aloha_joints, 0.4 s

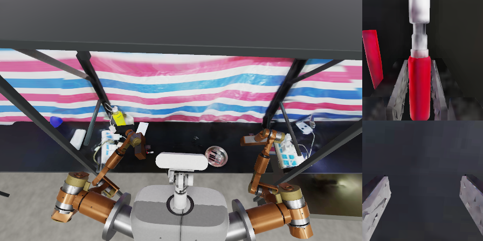R joints 150 -83 -61 -107 -1 124 -19, 481 -423 118, 26 0 -97, 12 -99 3, 44. L joints 33 85 -71 -98 -27 110 34, 425 270 20, 2 -18 -98, -98 -19 1, 12. Camera -132 -15 1280, 55 4 -83, 6 -100 0
[0.582, 1.479, -1.239, -1.717, -0.472, 1.928, 0.591, 0.15, 2.624, -1.444, -1.066, -1.866, -0.019, 2.164, -0.339, 0.53]

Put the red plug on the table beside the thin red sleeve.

[0.560, 1.480, -1.246, -1.744, -0.482, 1.971, 0.569, 0.29, 2.624, -1.444, -1.066, -1.866, -0.019, 2.164, -0.339, 0.52]
